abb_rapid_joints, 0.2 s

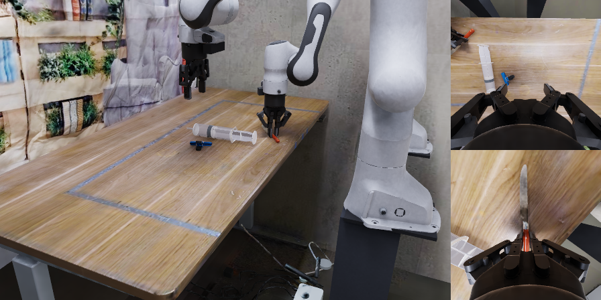R joints 18 12 -1 -154 1 166 26, 390 -139 20, 0 0 -100, -83 -56 0, 12. L joints 6 7 -15 -120 3 127 124, 555 158 222, 1 1 -100, 1 100 1, 85. Camera -5 1186 522, 38 -84 -39, -91 -41 0
T_ROB_R: MoveAbsJ [17.8,11.6,-1.5,-154.3,1.2,165.8,25.8], vmax, fine, tool0;
T_ROB_R: g_MoveTo 12.4;
T_ROB_L: MoveAbsJ [5.8,6.7,-15.3,-120.4,2.7,127.0,124.1], vmax, fine, tool0;
T_ROB_L: g_MoveTo 85.0;

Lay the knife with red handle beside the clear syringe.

T_ROB_R: g_MoveTo 0.2;
T_ROB_L: MoveAbsJ [7.7,3.2,-14.0,-121.7,1.0,124.9,128.1], vmax, fine, tool0;
